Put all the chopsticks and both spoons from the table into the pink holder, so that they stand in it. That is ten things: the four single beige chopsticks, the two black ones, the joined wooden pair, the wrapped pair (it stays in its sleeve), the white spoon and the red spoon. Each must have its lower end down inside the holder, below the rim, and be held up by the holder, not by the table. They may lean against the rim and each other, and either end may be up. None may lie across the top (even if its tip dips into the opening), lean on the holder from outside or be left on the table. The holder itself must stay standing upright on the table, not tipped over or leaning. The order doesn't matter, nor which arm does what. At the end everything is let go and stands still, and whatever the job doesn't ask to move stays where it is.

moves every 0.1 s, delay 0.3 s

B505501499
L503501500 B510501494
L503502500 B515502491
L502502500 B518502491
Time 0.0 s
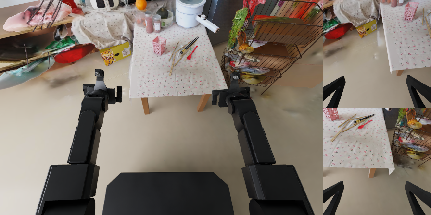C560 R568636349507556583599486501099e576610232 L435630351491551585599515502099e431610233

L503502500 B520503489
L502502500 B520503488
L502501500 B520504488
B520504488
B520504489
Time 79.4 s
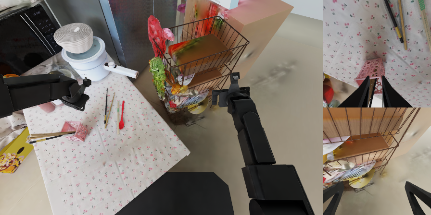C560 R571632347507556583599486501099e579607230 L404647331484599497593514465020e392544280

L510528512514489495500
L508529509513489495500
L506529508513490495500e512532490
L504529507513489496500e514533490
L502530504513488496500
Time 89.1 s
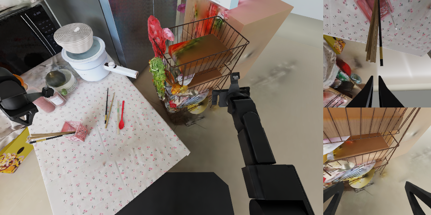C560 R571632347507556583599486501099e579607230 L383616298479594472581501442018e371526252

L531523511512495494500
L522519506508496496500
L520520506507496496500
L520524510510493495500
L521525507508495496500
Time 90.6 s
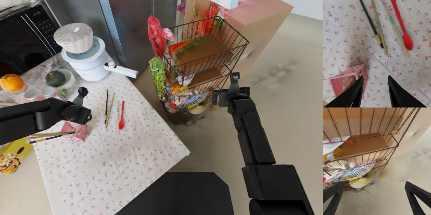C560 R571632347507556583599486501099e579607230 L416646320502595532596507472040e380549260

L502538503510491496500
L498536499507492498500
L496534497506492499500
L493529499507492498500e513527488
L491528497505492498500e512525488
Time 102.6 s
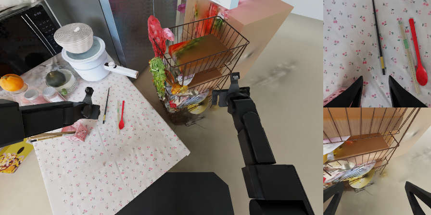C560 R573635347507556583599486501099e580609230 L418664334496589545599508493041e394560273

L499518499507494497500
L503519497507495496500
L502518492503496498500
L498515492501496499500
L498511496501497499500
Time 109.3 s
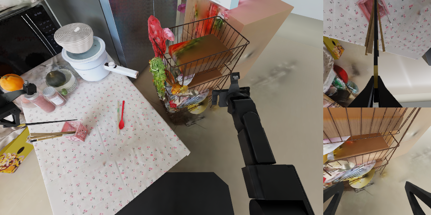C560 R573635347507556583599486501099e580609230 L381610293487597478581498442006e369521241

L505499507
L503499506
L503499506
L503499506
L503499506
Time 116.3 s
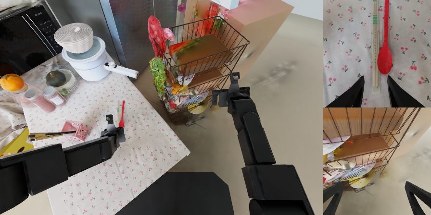C560 R573635347507556583599486501099e580609230 L443680317490576564599500515037e407588257

hold
L501503500
L503505500
L504507500
L505508500
L502507500
L500506500
L500504500
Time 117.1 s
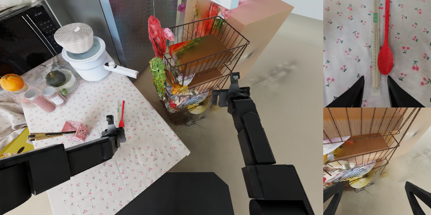C560 R573635347507556583599486501099e580609230 L443681317490576564599500515037e408588257

L501504500
L502504500
L502504499
L502504499
L502504499
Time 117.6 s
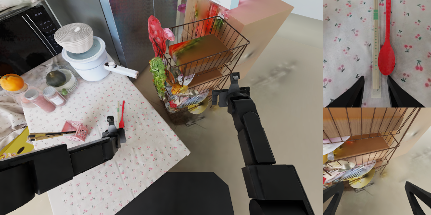C560 R573635347507556583599486501099e580609230 L443684317490577564599501516037e409589257

L500500500
hold
hold
hold
L500500500500500500463
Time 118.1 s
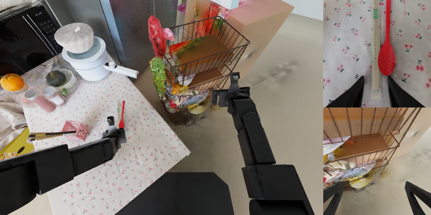C560 R573635347507556583599486501099e580609230 L443684317490576564599500515037e410590257

L500500500500500500463
L500500500500500500477
L501500500500500500493
L500500500500500500493
L501499500500500500493
L495493499
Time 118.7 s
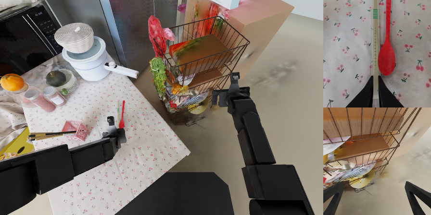C560 R573635347507556583599486501099e580609230 L443684317490576564599500515008e409589257

L490487499
L488471498498500499493
L486459499497501499493
L487446501494506498493
L485439503491509497493
L477437503491512498493
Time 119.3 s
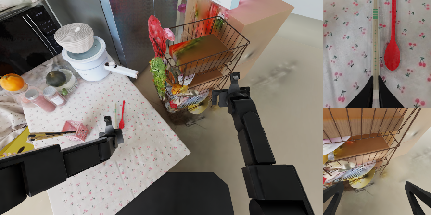C560 R573635347507556583599486501099e580609230 L439680314488579560599502517008e404585256

L470443496489513499493e457442495
L466451491488514500493e463444489
L465454491489514500493
L461455495490514502493
L459458493490514504493
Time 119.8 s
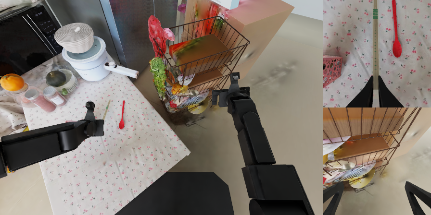C560 R573635347507556583599486501099e580609230 L429655310500591541600499500008e385562256

L458463491490514505493
L458465490490513504493
L456467491490512506493
L451469492490512508493
L451470494490511508493
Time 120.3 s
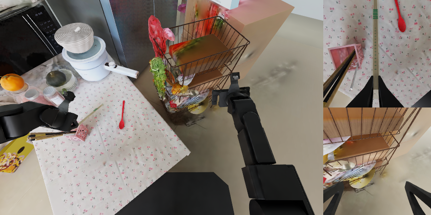C560 R573635347507556583599486501099e580609230 L413636304508598517596497473008e373539250

L452471494490509509493
L455473494490509510493
L458474493489509510493
L463476494488507511493
L466478496489505512493
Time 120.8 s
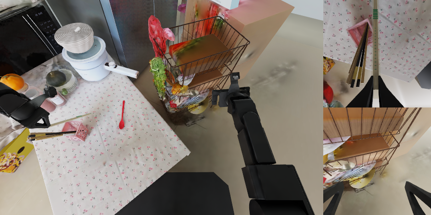C560 R573635347507556583599486501099e580609230 L396622298499600493586497450008e370527244

L477483498490504510493
L486488501491502509493
L494495503495501505493
L501500506
L499500503
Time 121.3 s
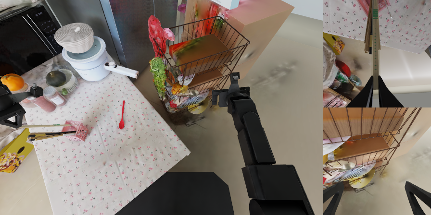C560 R573635347507556583599486501099e580609230 L381612293480594472580499440008e370524244

L498499503
L498499503
L499500502
hold
hold
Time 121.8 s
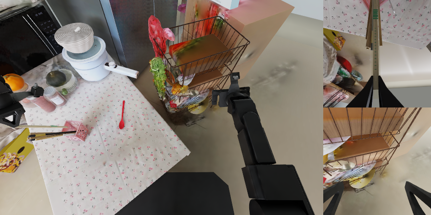C560 R573635347507556583599486501099e580609230 L381611294477592469580499439008e370524246

hold
L506509508497500503493
L512519514493500506493
L519528520491501506493
L518531518492501505493
L507522509494499504493e516507532
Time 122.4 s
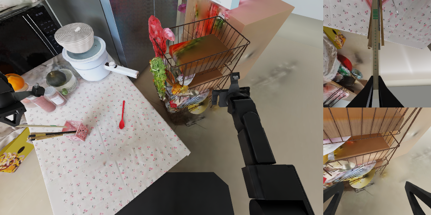C560 R573635347507556583599486501099e580609230 L381613295475591467580500440008e372526249

L502519506495499504493e515503527
L501519509496499505493
L505523508497499503493
L506522504497500502493
L499514495497499502521e510499514
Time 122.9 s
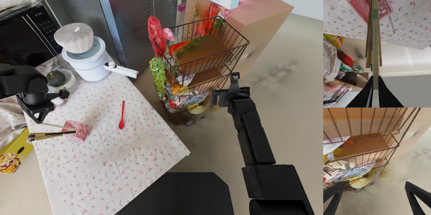C560 R573635347507556583599486501099e580609230 L388623302468585458579499439008e379533265

L496508492498499501521e506492511
L504499503504498500532
L517499513510495497518
L529504513511495495509
L536506515513495493500e503499504
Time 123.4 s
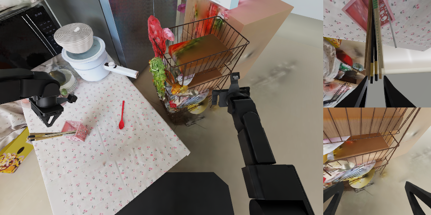C560 R573635347507556583599486501099e580609230 L389631304466582455580500440029e386535275

L540511515514495493500e505502506
L539512515513497495500
L530509507508499495500
L529513505507497495500
L530518508510494494500
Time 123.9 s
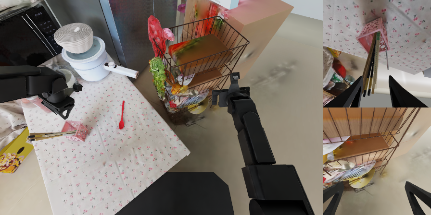C560 R573635347507556583599486501099e580609230 L401634315475593474587510452041e387535276

L530517504507497494500
L531517503507498495500
L531520508511495495500
L528519503507497495500
L531520501507498494500
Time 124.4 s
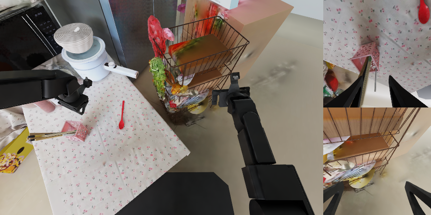C560 R571632347507556583599486501099e579607230 L410637322482598490591513461041e388537278

L529522507511495494500
L525520501507496495500
L527523501507496495500
L525524508511493494500
L521522502507495495500
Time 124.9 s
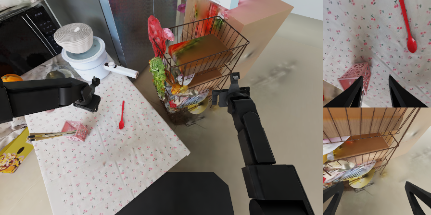C560 R571632347507556583599486501099e579607230 L421645329488599509595514471041e392545280

L518525501507495496500
L516527507512492496500
L512523501506494496500e509528491
L516526497506495495500e511530489
L513526507513491495500
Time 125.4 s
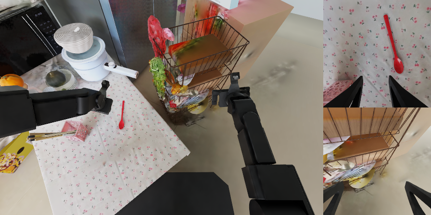C560 R571632347507556583599486501099e579607230 L431654335493595529598512482041e397555280

L514533503513490495500
L516534498511492495500
L507525495505494497500
L499520497505494497500
L497516501508493497500
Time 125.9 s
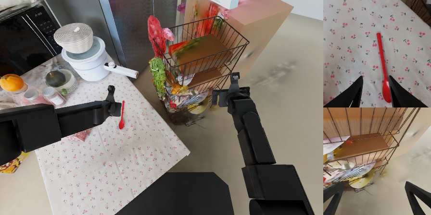C560 R571632347507556583599486501099e579607230 L439663340497588548599508493041e404568277

L500520494505493497500
L503519490502496498500
L501514493501497498500
L497512496501497499500
L497513495501497499500
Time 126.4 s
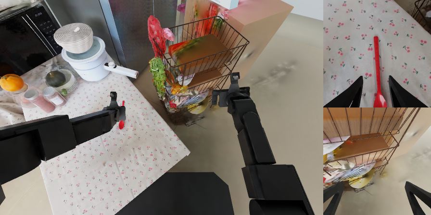C560 R571632347507556583599486501099e579607230 L443672342497579561600503502041e411578273

L500515492
L500515492500497499500
L498513493501497499500
L498510492
L497508492
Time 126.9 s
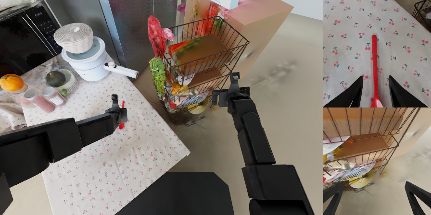C560 R571632347507556583599486501099e579607230 L443675342496576564600501504041e414581272

L497506493
L498505494
L499505494
L499505494
L499505494
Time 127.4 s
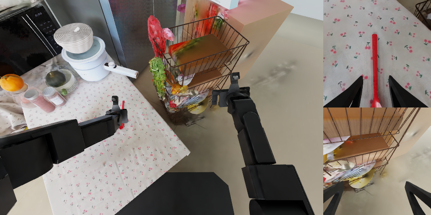C560 R571632347507556583599486501099e579607230 L443677342496576565600501505041e415582272

L499503496
L499501498
L499500500
hold
L501502498
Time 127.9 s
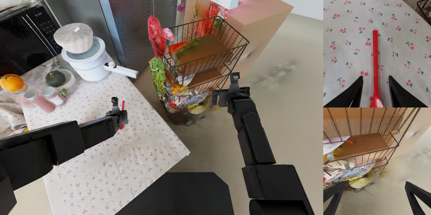C560 R571632347507556583599486501099e579607230 L443678341496576565600500506041e415583271

L503504496500498500500
L503504496
L505506497
L503506500
L500506500
L500506500
L500505499
